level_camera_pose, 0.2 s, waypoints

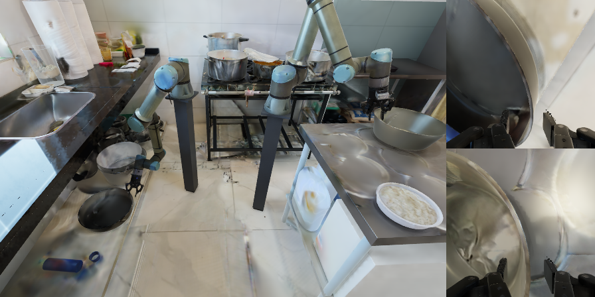R 777 508 949, 30 95 -8, -91 31 26, 48. L -690 1319 1112, -20 78 -60, 86 44 27, 45. Camera 1421, 1 60 80, 100 -2 0
R694627487530595492409531526048 L327830528480578440586544527045

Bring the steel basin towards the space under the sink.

R695629487530595492409531526044 L327830528480578440586543527045
